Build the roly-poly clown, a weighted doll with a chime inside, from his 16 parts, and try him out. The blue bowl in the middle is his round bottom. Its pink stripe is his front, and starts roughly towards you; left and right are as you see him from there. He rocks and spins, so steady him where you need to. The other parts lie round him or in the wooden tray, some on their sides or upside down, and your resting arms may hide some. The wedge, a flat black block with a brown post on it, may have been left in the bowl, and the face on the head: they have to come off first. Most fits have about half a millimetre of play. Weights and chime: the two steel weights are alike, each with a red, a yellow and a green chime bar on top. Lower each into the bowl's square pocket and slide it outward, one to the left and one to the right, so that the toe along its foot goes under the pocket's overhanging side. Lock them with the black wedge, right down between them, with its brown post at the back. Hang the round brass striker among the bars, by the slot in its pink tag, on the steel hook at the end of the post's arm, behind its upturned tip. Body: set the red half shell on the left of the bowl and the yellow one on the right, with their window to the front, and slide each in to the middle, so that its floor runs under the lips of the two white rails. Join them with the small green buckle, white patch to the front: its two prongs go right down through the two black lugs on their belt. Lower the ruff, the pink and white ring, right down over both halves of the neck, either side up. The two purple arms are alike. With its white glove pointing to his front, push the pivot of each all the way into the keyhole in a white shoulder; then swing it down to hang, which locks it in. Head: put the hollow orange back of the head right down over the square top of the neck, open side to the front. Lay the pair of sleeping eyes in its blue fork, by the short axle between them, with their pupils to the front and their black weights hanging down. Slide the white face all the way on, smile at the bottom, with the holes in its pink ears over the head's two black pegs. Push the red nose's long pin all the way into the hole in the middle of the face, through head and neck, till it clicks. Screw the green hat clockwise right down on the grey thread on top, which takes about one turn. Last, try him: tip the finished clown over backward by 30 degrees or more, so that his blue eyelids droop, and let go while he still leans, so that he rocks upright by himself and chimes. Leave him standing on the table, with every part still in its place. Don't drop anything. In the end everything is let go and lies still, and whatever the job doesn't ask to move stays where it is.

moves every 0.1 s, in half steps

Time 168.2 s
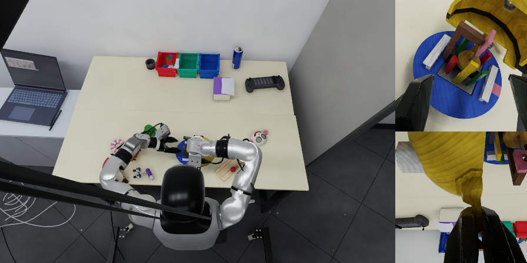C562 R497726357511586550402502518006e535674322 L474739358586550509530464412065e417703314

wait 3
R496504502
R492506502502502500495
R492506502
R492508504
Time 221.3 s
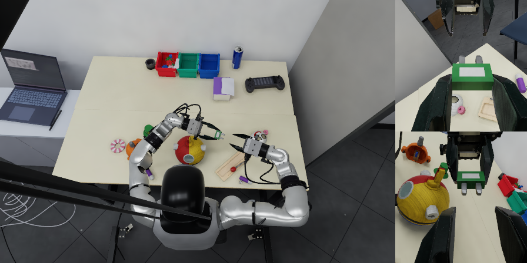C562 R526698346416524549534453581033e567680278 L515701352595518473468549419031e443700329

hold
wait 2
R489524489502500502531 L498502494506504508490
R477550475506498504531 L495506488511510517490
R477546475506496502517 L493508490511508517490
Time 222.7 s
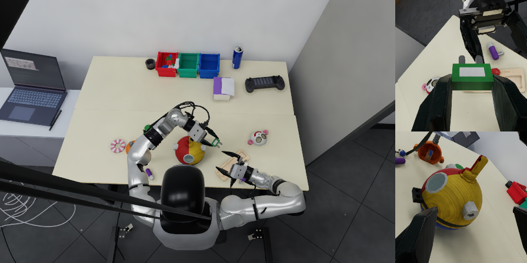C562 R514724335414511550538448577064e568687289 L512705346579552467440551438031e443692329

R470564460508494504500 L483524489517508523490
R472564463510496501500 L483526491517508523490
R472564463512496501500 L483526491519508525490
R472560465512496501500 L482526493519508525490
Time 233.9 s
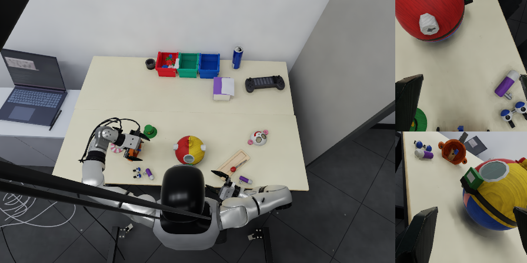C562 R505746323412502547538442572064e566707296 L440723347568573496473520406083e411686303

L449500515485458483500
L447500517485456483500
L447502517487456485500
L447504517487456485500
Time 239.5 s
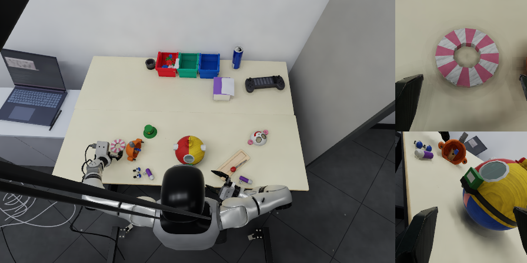C562 R505746323412502547538442572064e566707296 L393758362510564576599500487083e407700296

hold
hold
hold
hold
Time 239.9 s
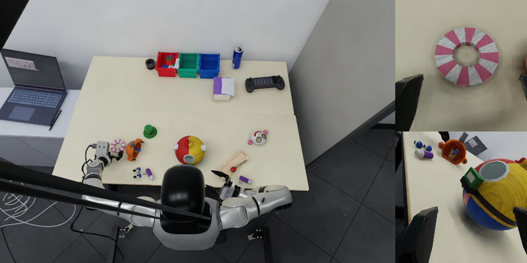C562 R505746323412502547538442572064e566707296 L393758362510564576599500487083e407700296

hold
L501512514
L499522526500500502500
L498524530502500504500
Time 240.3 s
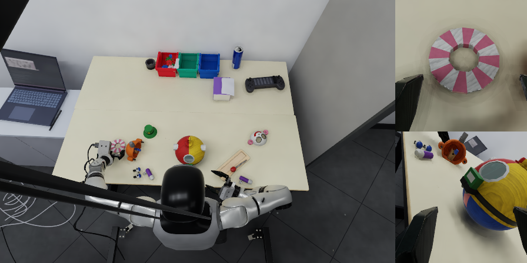C562 R505746323412502547538442572064e566707296 L394762365510565576599499487083e408703298

L491514523502498506500
L493510518
L495506518
L497508514
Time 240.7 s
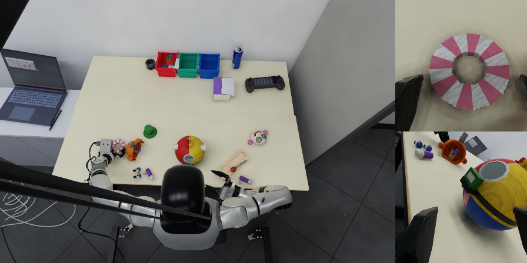C562 R505746323412502547538442572064e566707296 L393764369509564576599501488083e411708302

L497508512
L499508514
L499508514
L497504510
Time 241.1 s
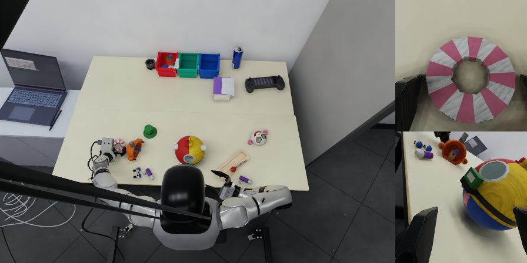C562 R505746323412502547538442572064e566707296 L394766371509564577599501488083e413711305

L496500504
hold
hold
hold
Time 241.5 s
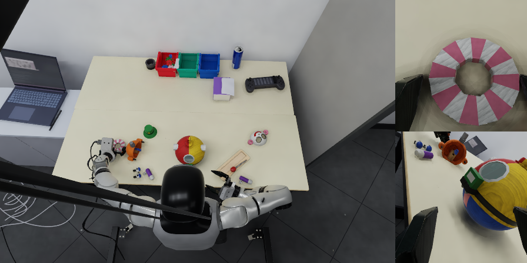C562 R505746323412502547538442572064e566707296 L393766371508564577599501488083e414711305

hold
hold
hold
hold
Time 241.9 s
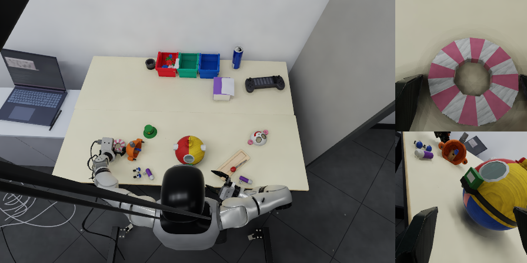C562 R505746323412502547538442572064e566707296 L393766371508564576599501488083e414711305

L500498502500500500460
L500500500500500500460
L498500500500500502460
L498500500500500502460
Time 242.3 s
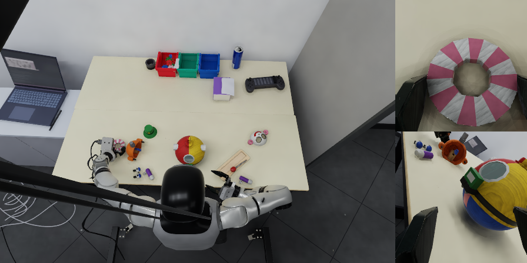C562 R505746323412502547538442572064e566707296 L393766371509564576599502488072e413711305

L500500500500500500460
L500482500
L500464500
L504456500
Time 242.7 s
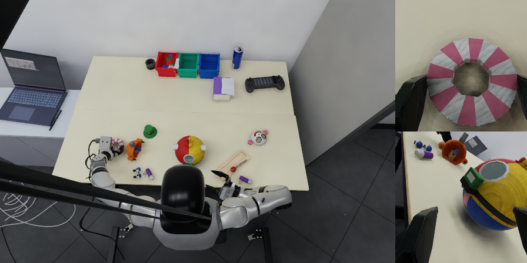C562 R505746323412502547538442572064e566707296 L392762371508564576599503488072e412707304

L510456501
L510474501
L508490504
L506498504
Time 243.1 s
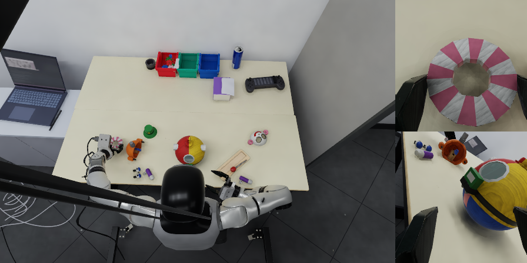C562 R505746323412502547538442572064e566707296 L393758371509565576599502487072e410703302

L502496504
L502498504
L500496504
L500496504
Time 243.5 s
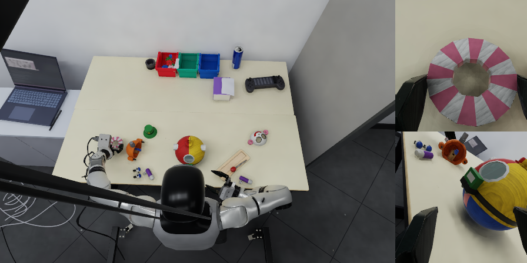C562 R505746323412502547538442572064e566707296 L393758371509565576599502487072e410703302

hold
hold
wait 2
R495480526498492494500 L507470488498506502490
R491462555493486490500 L515440475496512502490
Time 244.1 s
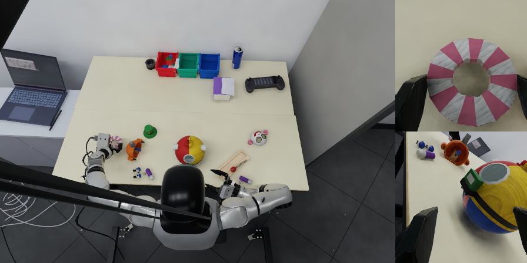C562 R504744326410504543533440573064e565705297 L393753370509564576599503487072e409700300

R490442581485482487500 L532416460490522505490
R489440587479482485500 L546412455486526503490
R493436595479482485500 L556410453484532503490
R493438595479484485500 L564414452484536503490
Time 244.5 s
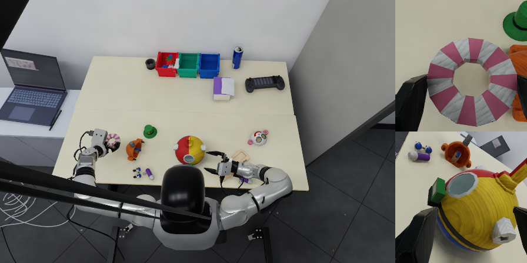C562 R501733341406518528514444582064e563695304 L399735364517568571596504472072e407686292

R496446582483488487500 L564430458484536505490
R500456570487492491500 L562444465486534505490
R501466560490494493500e485496521 L557456473488530503490
R500474542e491502513 L559458479488532503490
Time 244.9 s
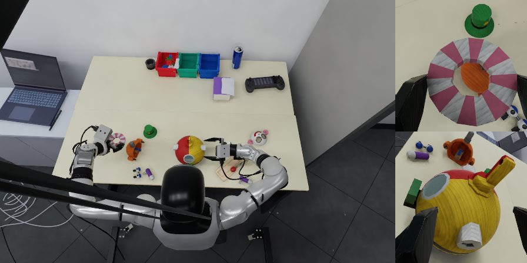C562 R500727350406527518503452588064e560691309 L409724358530573562589503454073e407681287

R500476528 L565460482488534503490
R499482514 L557468485490528505490
R499484512 L561474487492528502490
R499484512 L571476488492532500490
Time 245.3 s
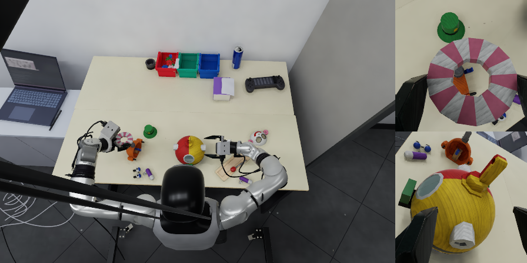C562 R500726352406528518503452588064e560692309 L420717356540576552579500439073e408681289

R499484512504502504500 L564480493494530500490
R499488510 L566484492494528500490
R498492506 L572484494496530500490
R498494502 L568486496496528498490
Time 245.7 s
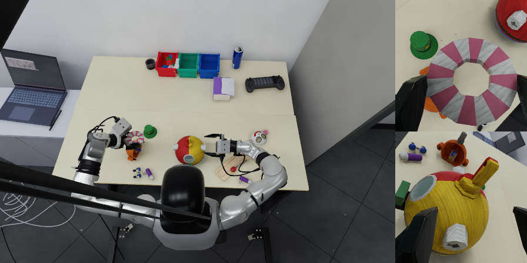C562 R500725353406526520504451587064e559692310 L432714355549577541567497426073e408681293

L568490498498528498490
L574490498498530496490
L574492498500530496490
L574494500500528496490e512516541
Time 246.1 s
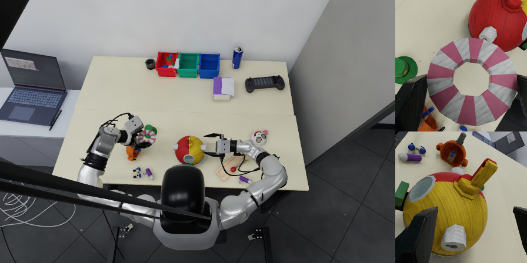C562 R500725353405526520505451587064e559692310 L445712356558575531553494416073e410682300

L578494500502528496490e514518545
L578492502504528496490
L574492504506526494490
L578498504508528494490
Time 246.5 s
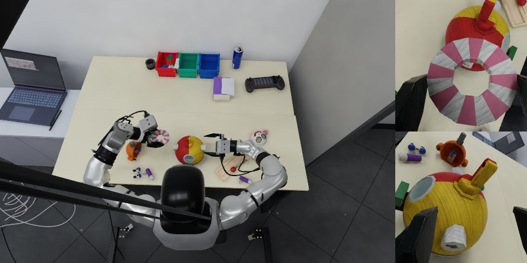C562 R500725353405526520505451587064e559692310 L459712356565573520537492408073e413685307

L578498504508528494490
L580500506512528491490
L575504508512524491490
L564508507512520493490
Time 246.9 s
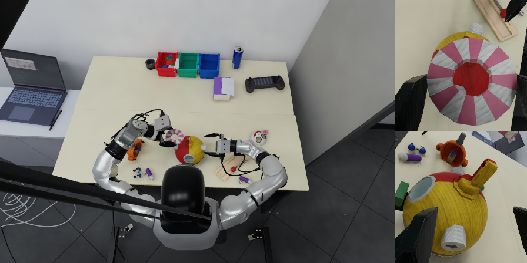C562 R500725353405526520505451587064e559692310 L473713356572569512522495403073e417688314

L552506505508516496490
L542508504508514496490
L534510504508512498490
L528508504508510498490
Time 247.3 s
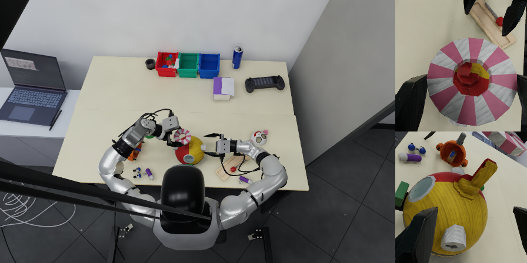C562 R500725353405526520505451587064e559692310 L480715357574566509514498401073e421690318

L524508503506508498490
L520508501504506498490
L520506501504506498490
L520506501504506498490
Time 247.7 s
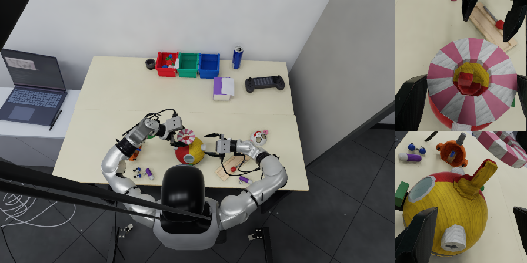C562 R500725353405526520505451587064e559692310 L483716358576565508511499401073e422691319

L520506501504508500490
L516506499504506500490
L510502499
L506498498
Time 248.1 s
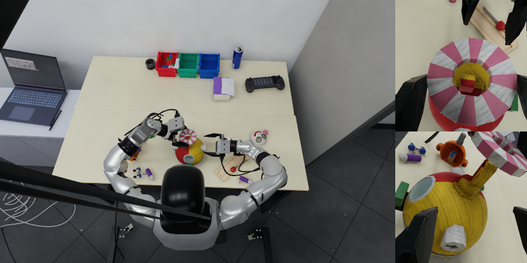C562 R500725353405526520505451587064e559692310 L485717358576565507510500400073e423692320

L506498498
L506498498
L506498498
L504498498
hold
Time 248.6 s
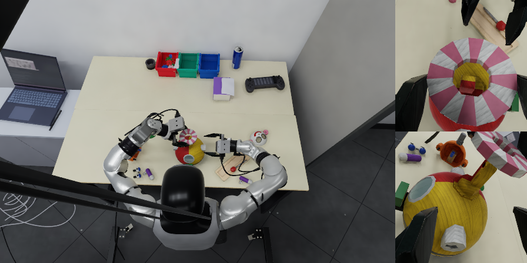C562 R500725353405526520505451587064e559692310 L485717358576565507509501400073e423692320

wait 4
L500510500
L500520502502502500490
L500530502
L500534502
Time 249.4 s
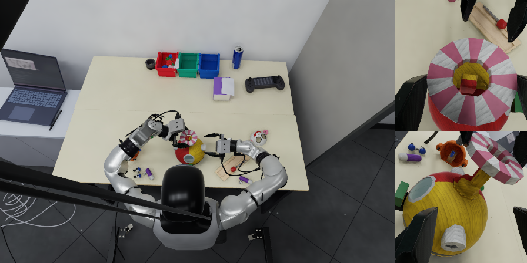C562 R500725353405526520505451587064e559692310 L485720358576564507508502400073e423694320

L500534500
L502522500
L500518498
L500518498
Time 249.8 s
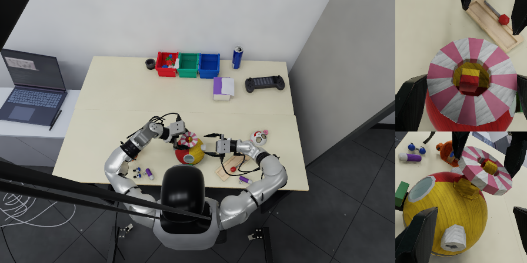C562 R500725353405526520505451587064e559692310 L485724358576564507508502400073e423696320

L500520496
L498516498
L500516496
L500518494
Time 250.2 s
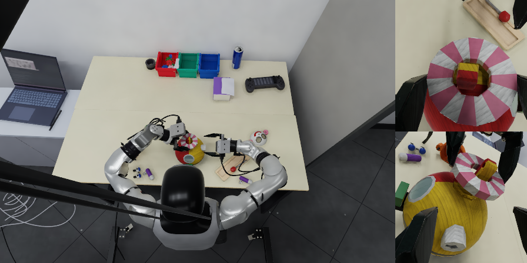C562 R500725353405526520505451587064e559692310 L485727358576564507508502400073e422698319

L498516494
L498508496
L498504498
L498504500
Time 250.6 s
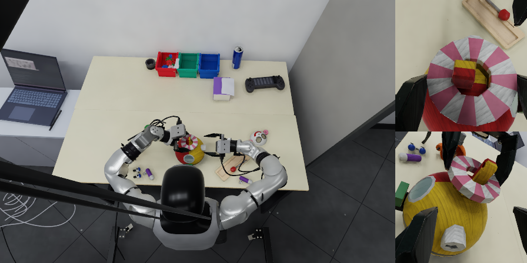C562 R500725353405526520505451587064e559692310 L486728357576564507508502400073e422698319

L498504500
L498504500
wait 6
L498500500500498498490
hold
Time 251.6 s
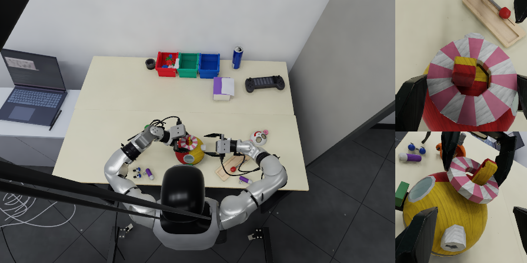C562 R500725353405526520505451587064e559692310 L485729357576565508508502400073e422698319

hold
L504500498
L502506498
L502510498
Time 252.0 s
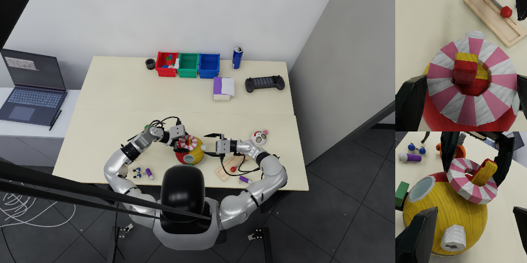C562 R500725353405526520505451587064e559692310 L485730357576564508509502400073e422699319

L502512498
L502514500
L502516500
L500514500
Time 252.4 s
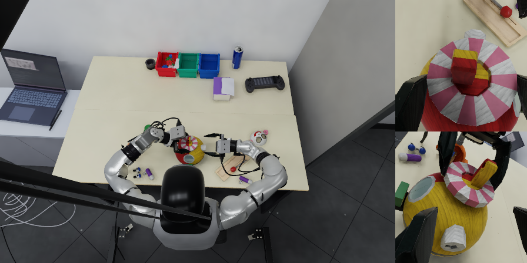C562 R500725353405526520505451587064e559692310 L485731357577564508509502400073e422700318

L500510500
L500506500
L500506500
L500504500
L500504500
L500504500
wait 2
L500502500500500500514
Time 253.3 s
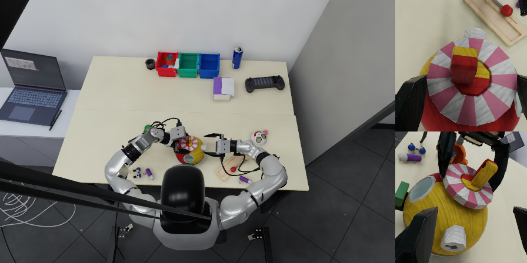C562 R500725353405526520505451587064e559692310 L485732357577564508508502400073e422700318

L500500500500500500512
L500500500500500500509
hold
L484484499
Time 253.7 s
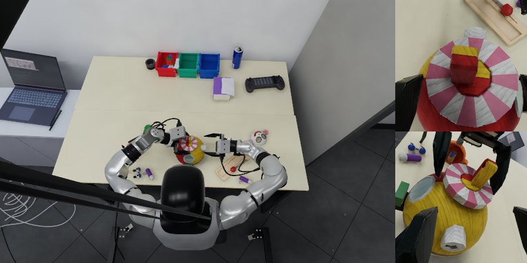C562 R500725353405526520505451587064e559692310 L485732357576564508509502400083e421700318

L468470498
L460458494
L462452494
L478466495
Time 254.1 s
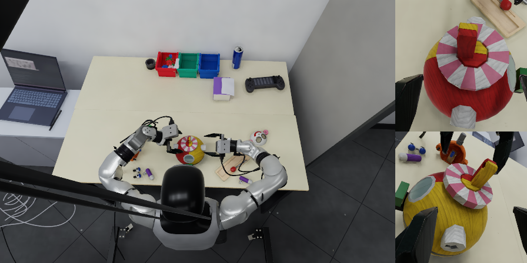C562 R500725353405526520505451587064e559692310 L477727357575565509510502400083e418697315

L494480496
L502488498
L502490500
L502490500
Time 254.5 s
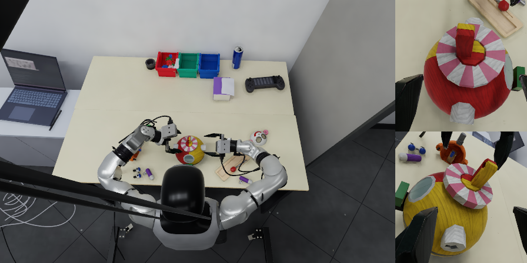C562 R500725353405526520505451587064e559692310 L477726357576565508509502400083e418697315

L502490500
L502492500
L500496500
hold
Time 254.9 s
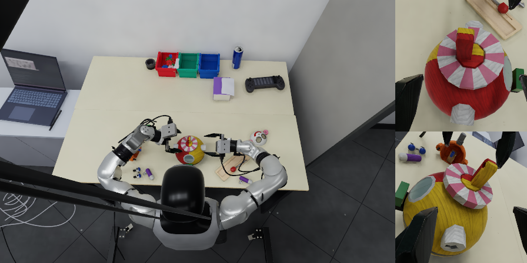C562 R500725353405526520505451587064e559691310 L477725357576564508509502400083e418696315

hold
hold
R510506493501494488513
R519510489501486478513
R531518480500480468507
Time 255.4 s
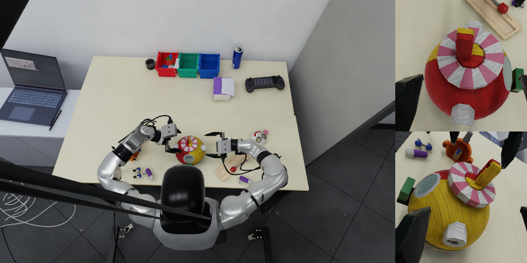C562 R502725352407532515496450586076e560690309 L477725357576564508509502400083e418696315

R541526476500478462500
R549530473500476460500
R551534471498474460500
R555536471498474460500
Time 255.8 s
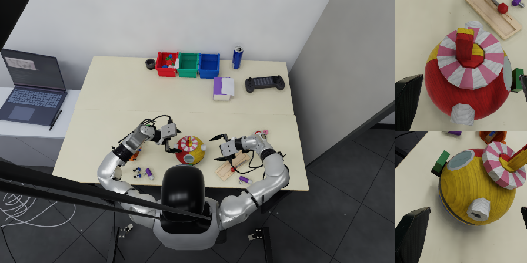C562 R510729347415553501472453584077e560687308 L477725357576564508509502400083e418696315

R559534471500476460500
R561536471502476460500
R563538471500474460500
R564540470500474460500
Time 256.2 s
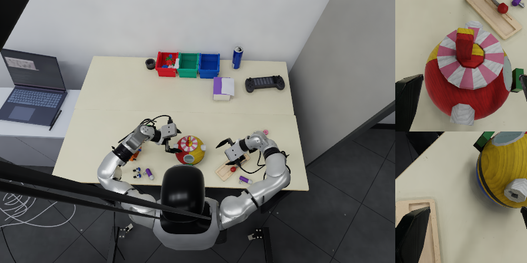C562 R520734342430571489449461577077e560686308 L477725357576564508509502400083e417696315

R564540470500474460500
R566540468500474458500
R570542468500474458500
R572544468500474458500e508508492
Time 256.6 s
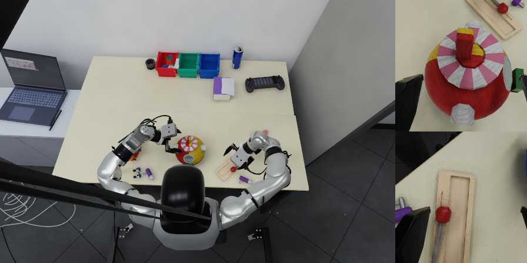C562 R530740337451585480430475567077e560686308 L477725357576564508509502400083e417696315

R574548468500476460500e508510492
R567544472502478464500
R559538475502480468500
R549536475499484474500
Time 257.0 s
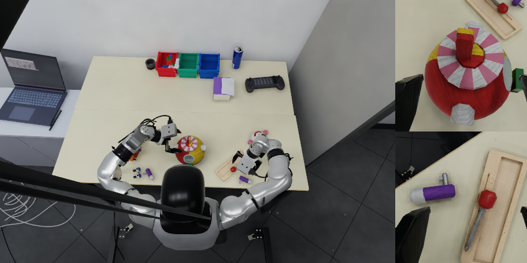C562 R541747332471593477419489557077e561687306 L477725357576564508509502400083e417696315

R535528482497488482500
R527524485499490486500
R525522487499492488500
R523520487499494488500
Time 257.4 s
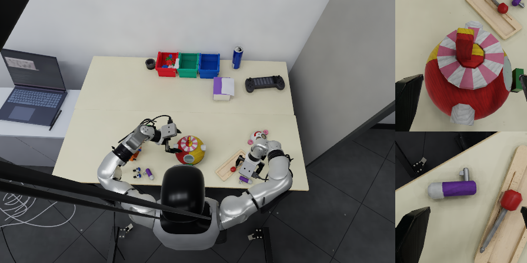C562 R545751330480595475415495552077e562687306 L477725357576564508509502400083e417696315

R519518489497496490500
R517516489497496490500
R517516489497496490500
R518516491500496492500
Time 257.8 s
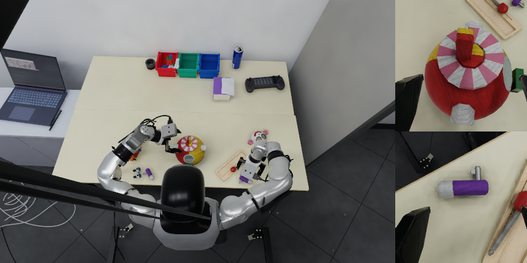C562 R548753329485596475413499550077e562688305 L477725357576564508509502400083e417696315

R517516489500496492500
R514512491498498494500
R508508494
R506506496
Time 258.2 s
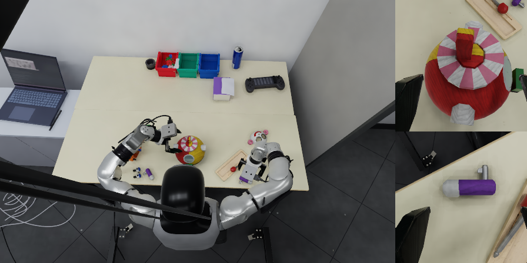C562 R549754328487596475412500548077e562688305 L477725357576564508509502400083e417696315

R506506496
R506506496
R506506494
R506504494
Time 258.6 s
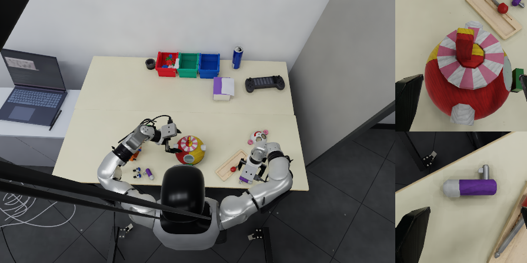C562 R549754328487596475413501549077e562688305 L477725357577564508509502400083e417696315

R504504496
R502502496
R502502498
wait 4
R498526496
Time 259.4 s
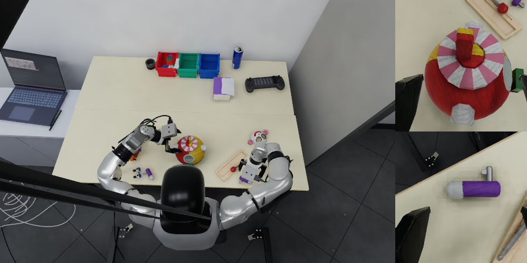C562 R549755327487596474413502549077e562689305 L477725357577564508509502400083e417696315

R493554490502500500500
R493562488
R492554494506498500500
R494532500
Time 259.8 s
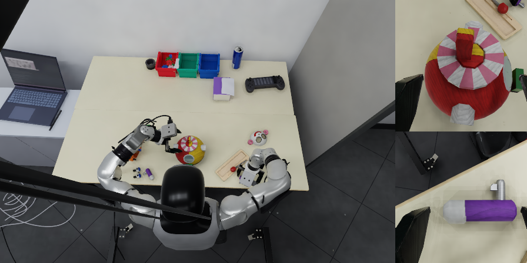C562 R549765325488596474413502549077e562692306 L477725357577564508509502400083e417696315

R496514504
R496502504
R496500502502500500460
R496498502502500500460
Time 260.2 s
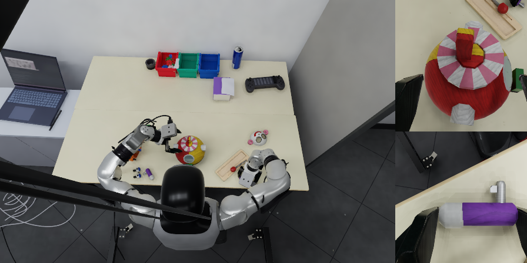C562 R548766325488596475413502549061e562693306 L477725357577564508509502400083e417696315

R498498502500500500460
R500498502500500502460
R500498502500500500460
R498500500500500500460
